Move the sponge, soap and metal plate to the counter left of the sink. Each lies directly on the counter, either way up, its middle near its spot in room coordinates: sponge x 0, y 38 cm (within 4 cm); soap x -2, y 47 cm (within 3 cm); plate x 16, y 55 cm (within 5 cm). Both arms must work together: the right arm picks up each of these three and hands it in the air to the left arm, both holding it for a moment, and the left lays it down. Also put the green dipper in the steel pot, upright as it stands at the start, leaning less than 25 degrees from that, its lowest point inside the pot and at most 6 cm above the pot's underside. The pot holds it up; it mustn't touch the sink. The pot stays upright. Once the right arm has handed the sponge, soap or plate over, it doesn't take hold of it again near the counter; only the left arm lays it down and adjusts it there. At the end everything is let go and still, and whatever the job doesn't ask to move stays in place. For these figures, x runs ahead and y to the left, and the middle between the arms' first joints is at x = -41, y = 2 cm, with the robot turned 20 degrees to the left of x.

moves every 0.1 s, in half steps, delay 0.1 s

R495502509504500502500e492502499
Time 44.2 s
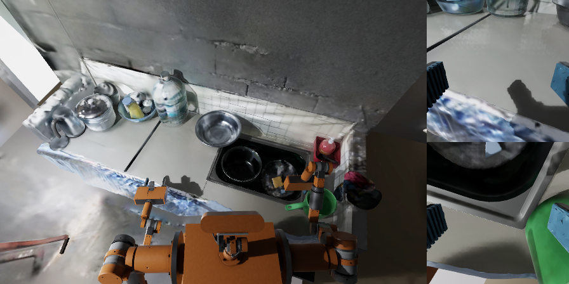C556 R608814375501600498600499501088e617796323 L413812397500538593600499501088e413804252

R486508531509498505500e473506498 L498502501
R473512560519494511500e445508498
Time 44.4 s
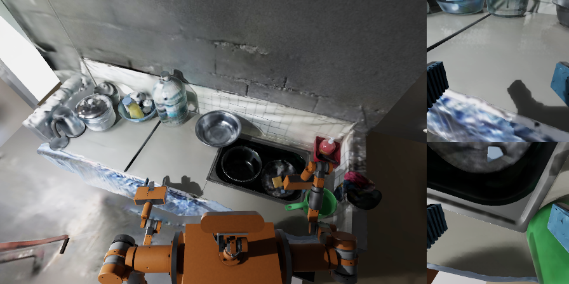C556 R606814379499600503600501502088e614796323 L413812397500538593600499501088e413804252

R464518577527492512500e418512493
R463524585530492509500e399510488
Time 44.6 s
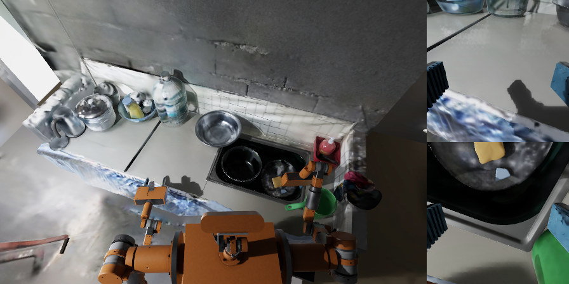C556 R603815389495599515600505505088e605797323 L413812397500538593600499501088e413804252

R469530583528494506500e384504485
R478542569525494503500e379496479
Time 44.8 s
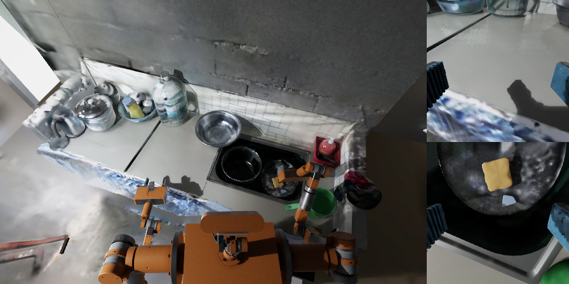C556 R600818399493596526600505508088e593798321 L413812397500538593600499501088e413804252

R487554548520494497500e381490472
R490564526512496493500e385484471
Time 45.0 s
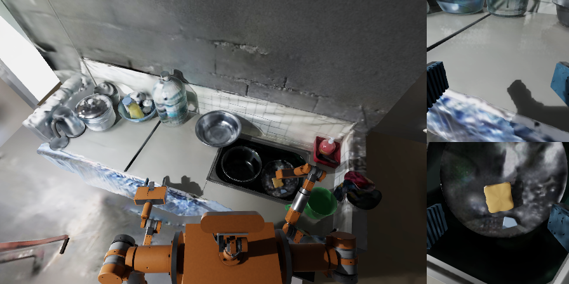C556 R599823405493594535599503511088e580797319 L413812397500538593600499501088e413804252

R489568506505494491500e398478471
R490566490501492489500e415478473
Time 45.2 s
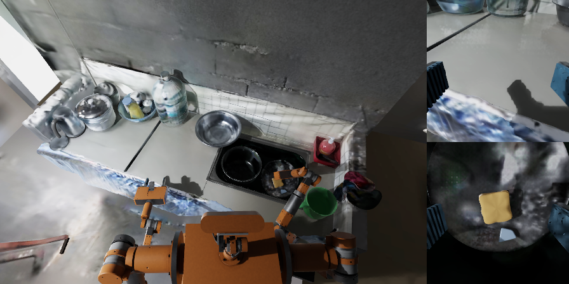C556 R599830407497593538599498513088e569794316 L413812397500538593600499501088e413804252

R492554486500494490500e439482477
R492534486496496495500e466490486
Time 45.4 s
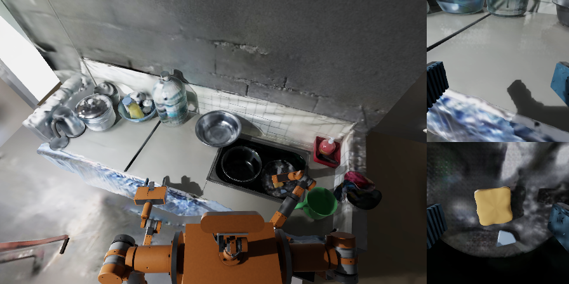C556 R598836406500593538599494515088e562792314 L413812397500538593600499501088e413804252

R495516491e491496495
R500506497
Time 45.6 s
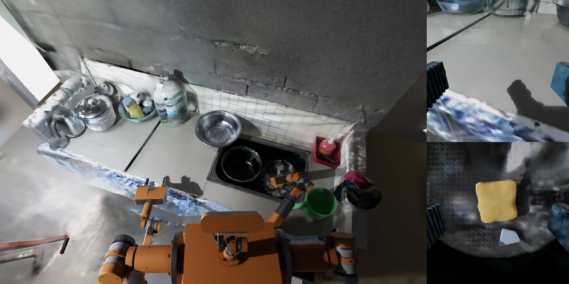C556 R597837405500593537599494516088e560792313 L413812397500538593600499501088e413804252

R503504498
R503504498
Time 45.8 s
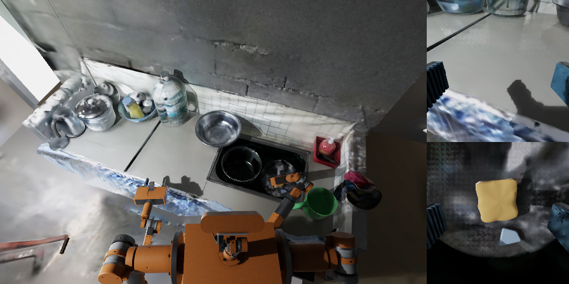C556 R597837404500593536599494516088e559791313 L413812397500538593600499501088e413804252

R502504499
hold
hold
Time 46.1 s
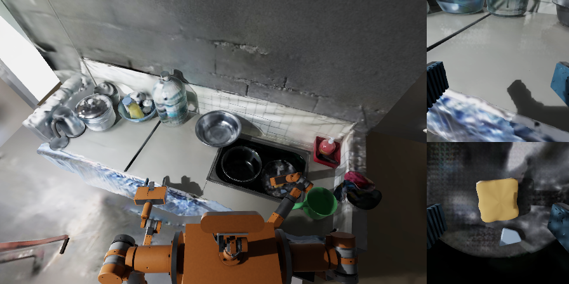C556 R597838404500593536599494516088e560792313 L413812397500538593600499501088e413804252

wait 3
R507522502498490497495
R513542507495480497495
R510554513496486498500
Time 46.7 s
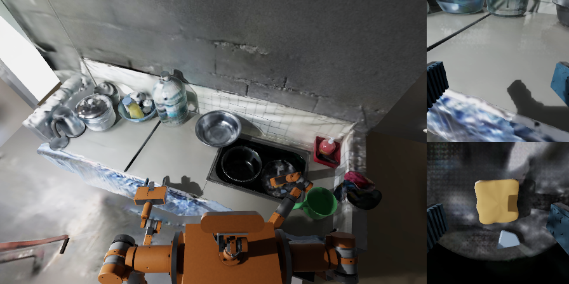C556 R598842405498594534597493524084e563793313 L413812397500538593600499501088e413804252

R505560519
R499554518
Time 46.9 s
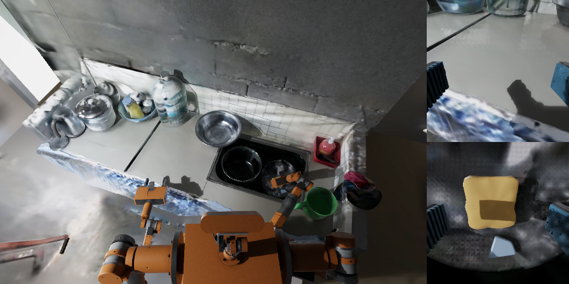C556 R598849408498594534596492526084e565794314 L413812397500538593600499501088e413804252

R497552515
R499528508500500500461
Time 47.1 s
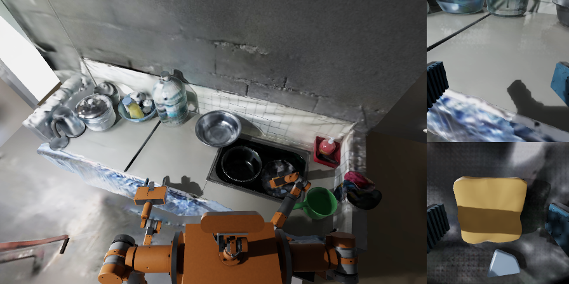C556 R598854410498594534596492526084e566794314 L413812397500538593600499501088e413804252

R500506500500500500461
R502500499500500500471
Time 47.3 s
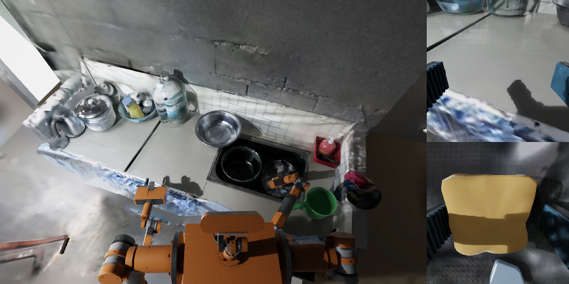C556 R598855410498594534596492526061e566794314 L413812397500538593600499501088e413804252

R500500500500500500483
R500500500500500500490
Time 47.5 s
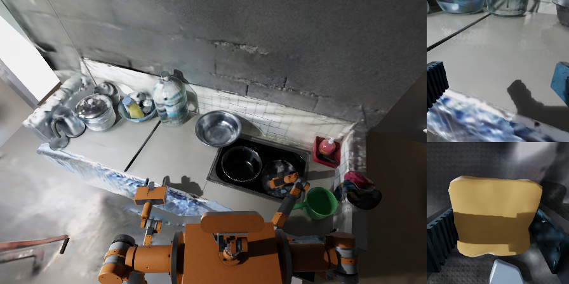C556 R598855410498594534596492526054e566794314 L413812397500538593600499501088e413804252

R500500500500500500491
R500500500500500500491
R501472494 L524494504503510498500
R500444490 L549488507505522496500
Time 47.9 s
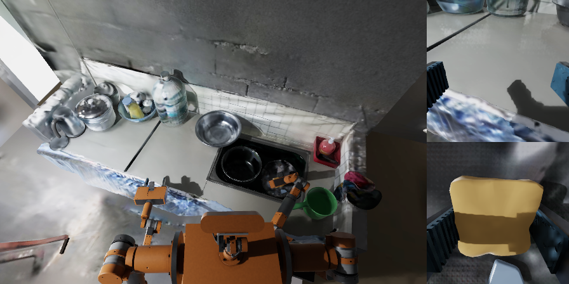C556 R599853408498594533596493525054e566794314 L415812397503537593600498498088e410804252

R498414488 L576482509506534495500
R496392485500500503490 L598476511508542491500
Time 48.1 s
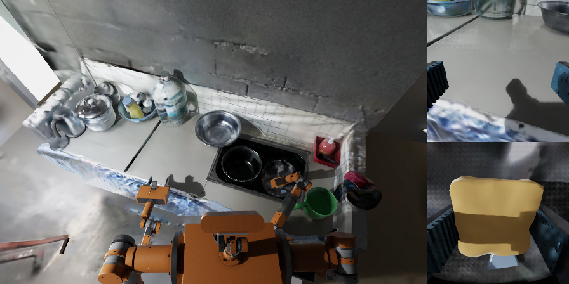C556 R599845407498594533596493525054e565793315 L423810398515535593599495485088e402803254

R474390490496500518490 L604474512509544493500
R453394496492500532490 L604472515509546493500
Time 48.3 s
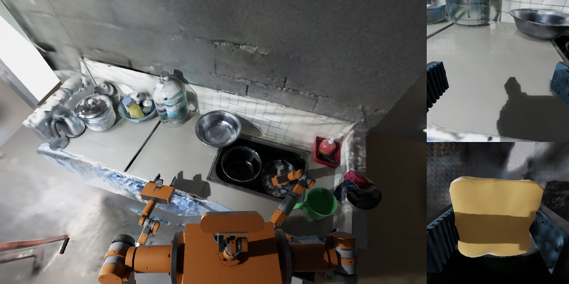C556 R596832405492595531597499526054e564790320 L435807400532530590595492469088e390801259

R433412505488500543490 L604472515509546493500
R419432511487500551490 L602472513511546494500
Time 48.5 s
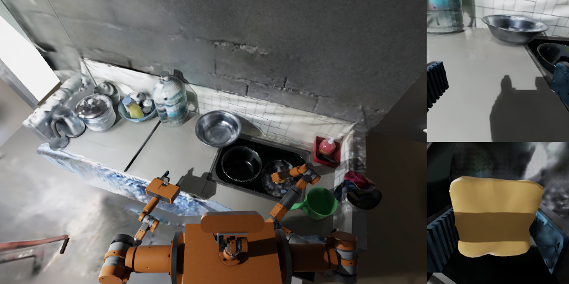C556 R589823405477594526595516526054e564786327 L447803401549525584587490452088e379798269

R416438513487500554490 L605474514511546491500
R416442510485500555490 L603468518512546493500
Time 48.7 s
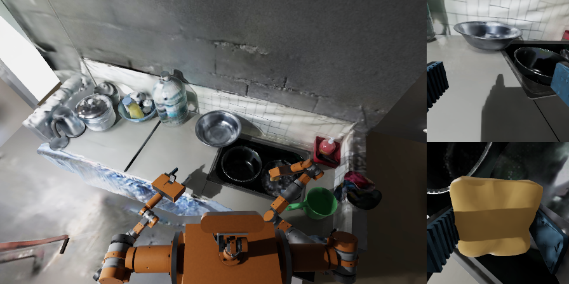C556 R579816405457588521589537524054e564781335 L460801402564519574577489437088e369793282

R415442509484500556490 L604472515511546494500
R415442509482500555490 L602470516512544493500
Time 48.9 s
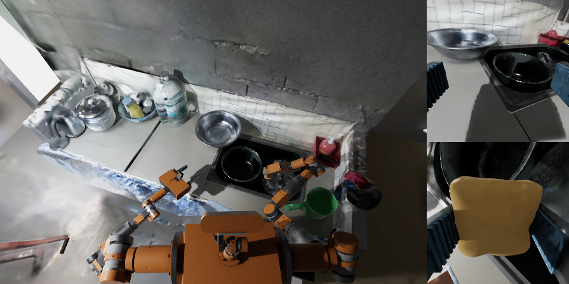C556 R570810406439578515579558521054e564776340 L472798403577514562564489424088e362786299

R413442510485498555490 L604470515512546493500
R412442508485498555490 L601468517512546493500
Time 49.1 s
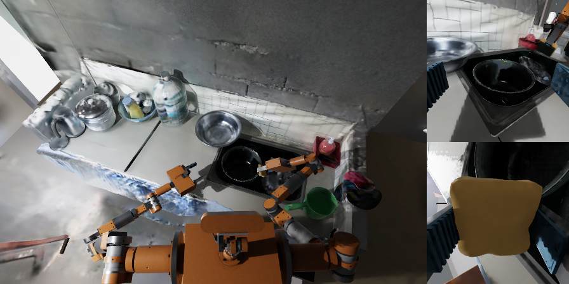C556 R560804407424564511565574518054e563772344 L484795404587509548548490413088e360776318

R414442507482500555490 L600468520512544493500
R414442507484500556490 L605470519511544494500
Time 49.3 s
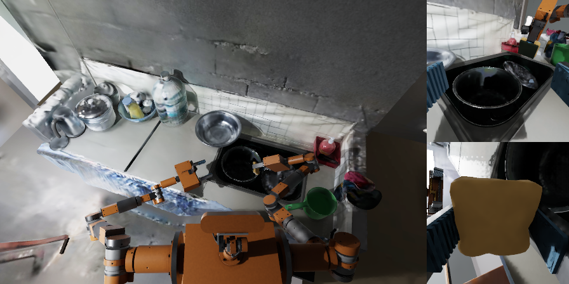C556 R550798408412547507547587512054e562769346 L494791406594504533533493406088e365770333

R415444506485498555490 L605474516509544493500
R417444505484498554490 L602474516511542491500
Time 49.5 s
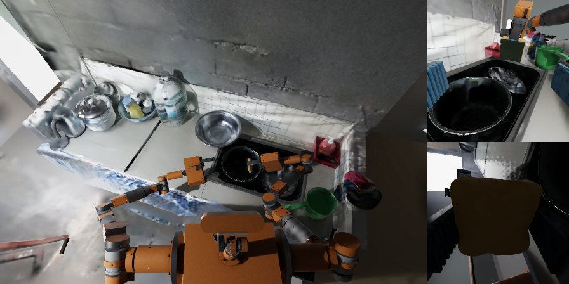C556 R541792408404527504528596507054e560766347 L506789406599500515515495401088e376770343

R436456503487500541490e488496494 L581476512508532494500
R454470503491500530490e491504492 L557480511505522496500
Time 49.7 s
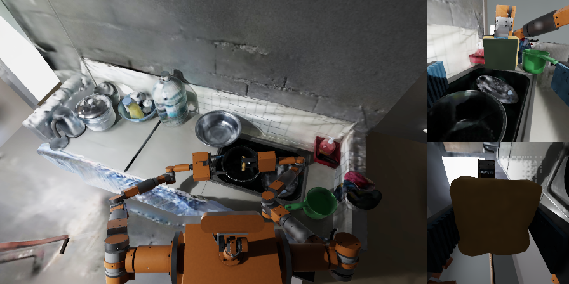C556 R533786409401510503510599502054e558765347 L515786408600497502502499400088e387769351

R477486500497498515490 L531488504503512498500e549504517
R496496498 L507498505e517508499
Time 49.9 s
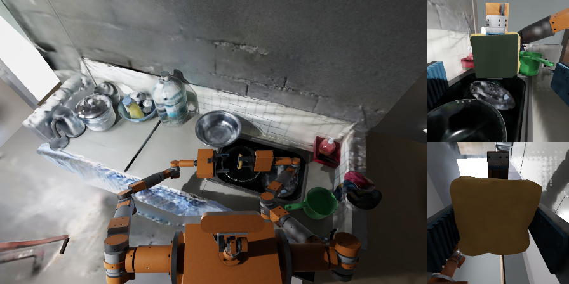C556 R530785409400504502504600500054e558765347 L519785408600497497497500400088e393768353

hold
hold
